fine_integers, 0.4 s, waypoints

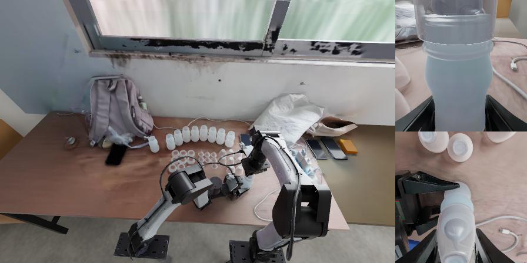R 280 -218 136, 0 0 -100, 33 -94 0, 38. L 273 -211 35, 34 -94 -8, -94 -34 0, 49. Camera -87 -3 799, 67 4 -74, 6 -100 0
27980,-21805,13603,30964,5305,54,3815,27276,-21054,3530,15303,-10713,14138,4895

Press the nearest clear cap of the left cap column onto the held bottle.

27883,-21795,12608,30905,5402,-181,3331,27259,-21059,3563,15366,-10734,14086,712
